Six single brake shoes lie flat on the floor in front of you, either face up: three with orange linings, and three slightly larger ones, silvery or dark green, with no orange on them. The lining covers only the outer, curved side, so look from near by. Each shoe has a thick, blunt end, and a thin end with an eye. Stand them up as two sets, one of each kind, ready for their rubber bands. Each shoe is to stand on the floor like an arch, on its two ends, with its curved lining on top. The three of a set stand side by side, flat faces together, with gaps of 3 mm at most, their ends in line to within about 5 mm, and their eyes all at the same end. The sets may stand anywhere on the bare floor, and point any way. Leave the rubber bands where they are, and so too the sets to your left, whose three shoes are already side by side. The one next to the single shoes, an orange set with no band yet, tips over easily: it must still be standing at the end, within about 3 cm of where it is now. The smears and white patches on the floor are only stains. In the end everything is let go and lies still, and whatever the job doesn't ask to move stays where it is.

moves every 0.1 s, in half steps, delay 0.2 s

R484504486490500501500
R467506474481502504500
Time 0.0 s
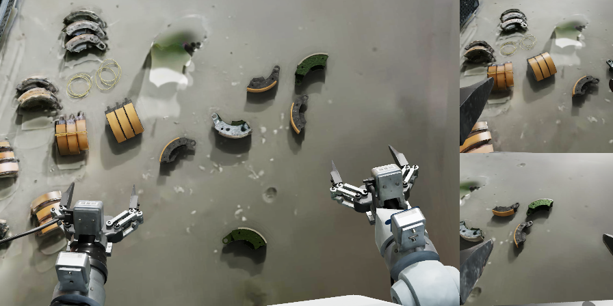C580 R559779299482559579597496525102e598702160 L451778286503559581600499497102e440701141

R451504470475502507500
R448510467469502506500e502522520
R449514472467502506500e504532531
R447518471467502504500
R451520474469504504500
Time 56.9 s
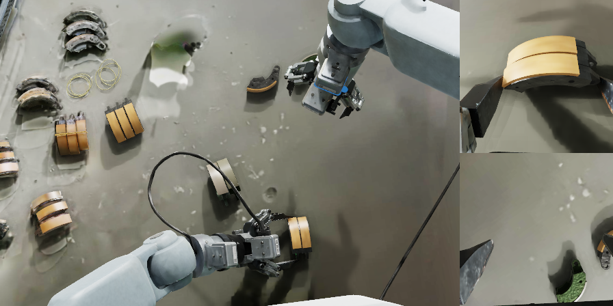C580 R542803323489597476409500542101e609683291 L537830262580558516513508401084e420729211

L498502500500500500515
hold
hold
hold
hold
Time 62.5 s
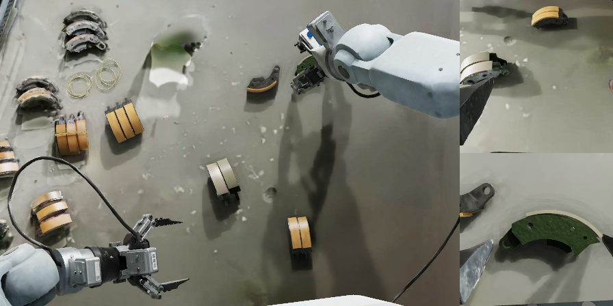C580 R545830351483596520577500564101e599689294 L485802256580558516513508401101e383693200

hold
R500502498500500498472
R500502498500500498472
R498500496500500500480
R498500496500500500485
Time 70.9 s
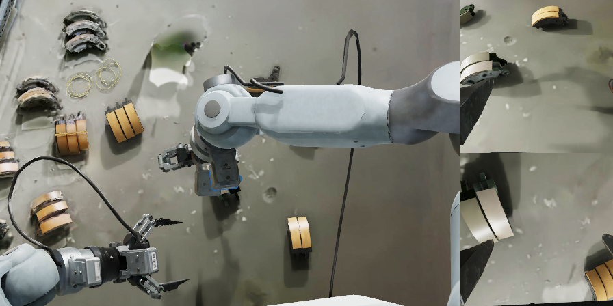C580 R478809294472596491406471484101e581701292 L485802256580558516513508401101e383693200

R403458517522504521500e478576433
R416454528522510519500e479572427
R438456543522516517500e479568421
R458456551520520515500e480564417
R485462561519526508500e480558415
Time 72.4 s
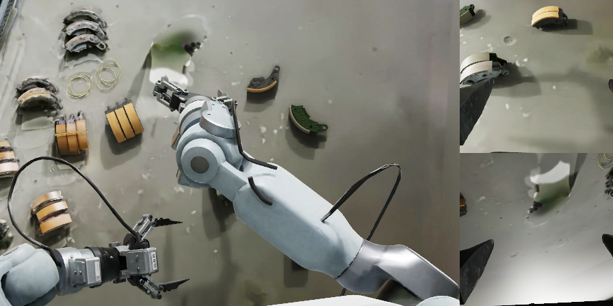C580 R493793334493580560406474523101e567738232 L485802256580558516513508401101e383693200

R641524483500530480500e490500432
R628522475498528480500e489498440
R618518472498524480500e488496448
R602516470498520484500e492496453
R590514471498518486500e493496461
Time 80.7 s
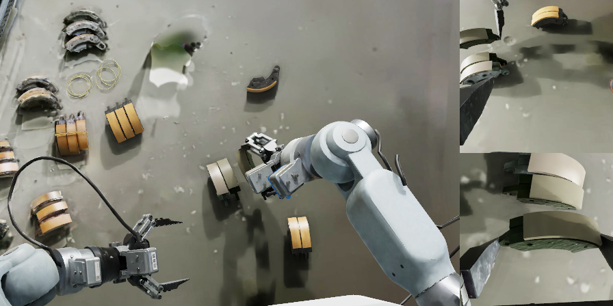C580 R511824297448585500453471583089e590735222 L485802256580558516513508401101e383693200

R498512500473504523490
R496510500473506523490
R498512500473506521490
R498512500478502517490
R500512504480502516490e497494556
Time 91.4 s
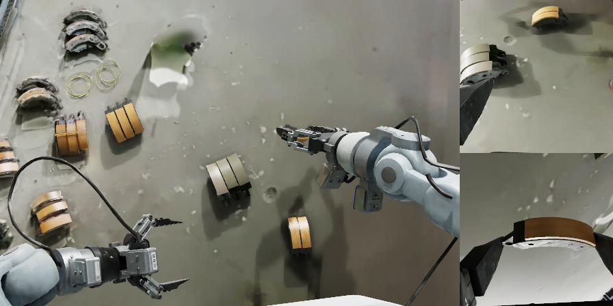C580 R535813313447576538416446492084e632705237 L485802256580558516513508401101e383693200

R521494440476518517490
R523498440474520517490
R521500440474520517490
R523502440474518515490
R522504438474518515490
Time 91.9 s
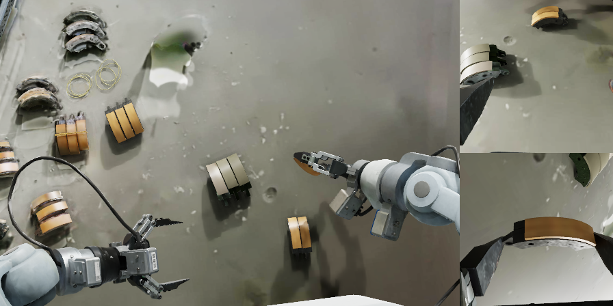C580 R542813297442576530427435521084e637699230 L485802256580558516513508401101e383693200

R521506440474518515490
R522514438472518515490
R524518438470518513490
R521522440471518511490
R517522444473518511490e497504473
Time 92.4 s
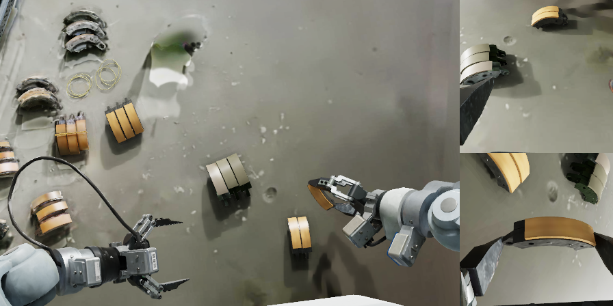C580 R547816281436574521442436550084e640694225 L485802256580558516513508401101e383693200

R510514469483512506490e496506479
R505516476483512506490
R501516476477516509490
R504514480483510506490
R502512486481510506490
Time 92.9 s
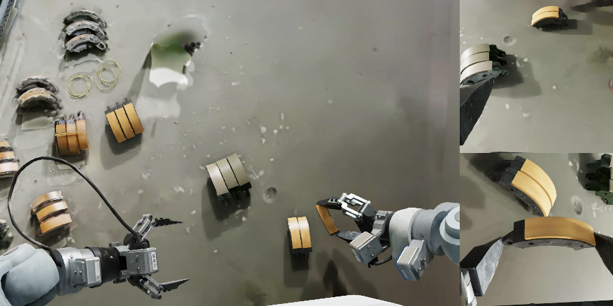C580 R549821271432572514455444570084e640696221 L485802256580558516513508401101e383693200

R497512488473516509490
R497514492471518509490
R498512496471518507490
R498510498471518507490
R496508500471518507490
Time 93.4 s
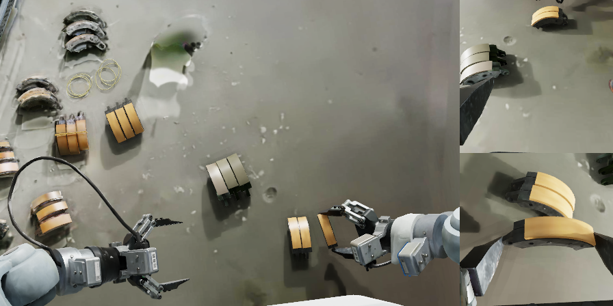C580 R549825266429571506469461587084e637699221 L485802256580558516513508401101e383693200

R496510502471516507490
R496508503471516507490
R498508504475514503490
R498510502478512501490
R496504502488506503490
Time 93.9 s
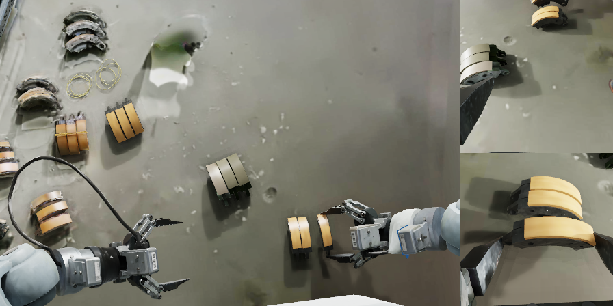C580 R548827265426568498485486598084e634704223 L485802256580558516513508401101e383693200

R499500506
R500498504
R498498504
R496496503
R496496503
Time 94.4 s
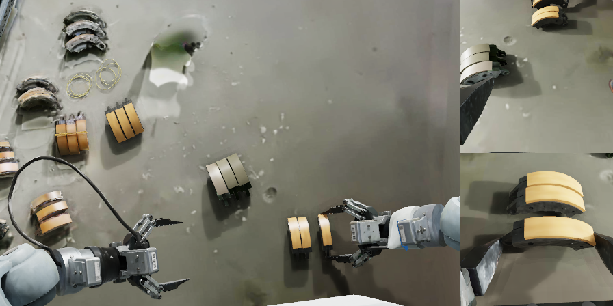C580 R548828265426567496487491599084e633705223 L485802256580558516513508401101e383693200

R496496503
R496496503
R496496503
R498496504
R498496502
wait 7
R492504499
R486508500
R484510500502498500490
R488510501
R494508499
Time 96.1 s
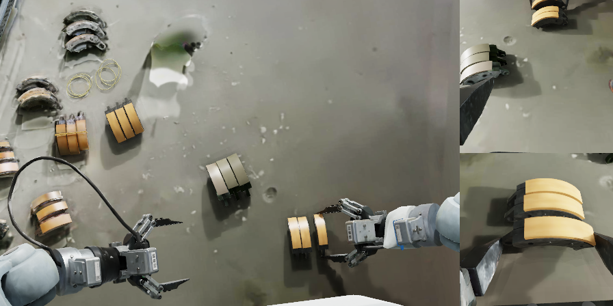C580 R545828265425566496486490599084e632706223 L485802256580558516513508401101e383693200

R494508499
R492510499
R494508501
R498506502
R502504502
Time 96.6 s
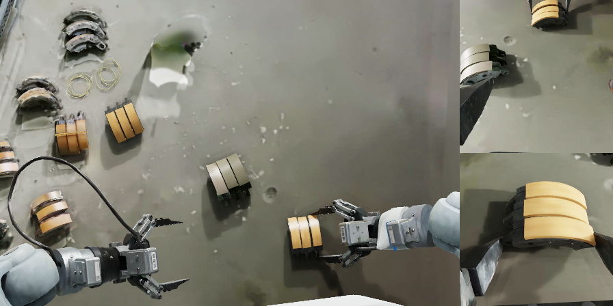C580 R543830264425566496486490599084e631708223 L485802256580558516513508401101e383693200

hold
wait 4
R500502500500500500519
R500502500500500500519
R500502498500500500515
R502502498500500500505
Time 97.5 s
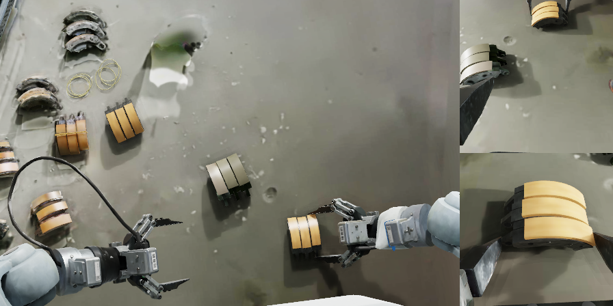C580 R543830265425566496486490599097e631708224 L485802256580558516513508401101e383693200

hold
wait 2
R514482498
R528462499
R532444500
R526434499
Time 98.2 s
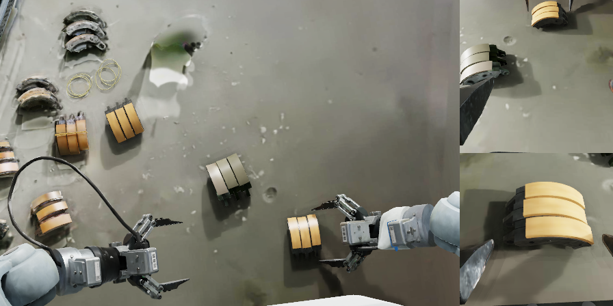C580 R547825265425567497487490599101e634703224 L485802256580558516513508401101e383693200

R526426499
R530420500
R516450498
R500484496
R495496495
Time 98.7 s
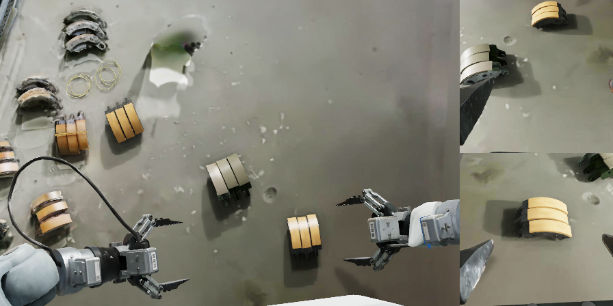C580 R554811266426567497486490599101e642691224 L485802256580558516513508401101e383693200

hold
hold
hold
hold
hold
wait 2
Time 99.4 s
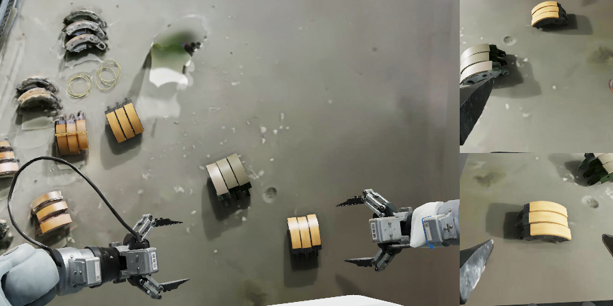C580 R553810265425566496486490599101e643690224 L485802256580558516513508401101e383693200

hold
hold
hold
hold
hold
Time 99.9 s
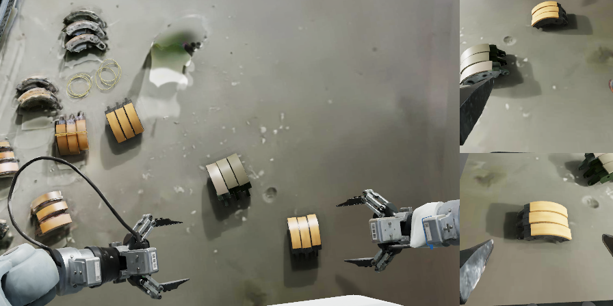C580 R553810265425566496486490599101e643690224 L485802256580558516513508401101e383693200

hold
hold
hold
hold
hold
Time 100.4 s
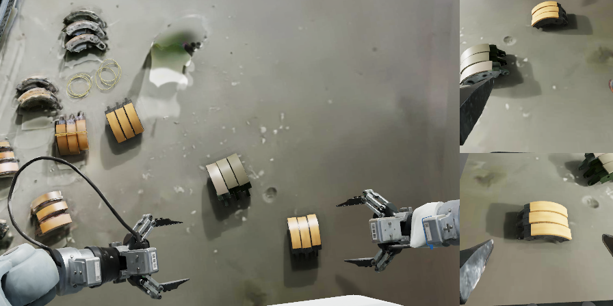C580 R553810265425566496486490599101e643690224 L485802256580558516513508401101e383693200

done
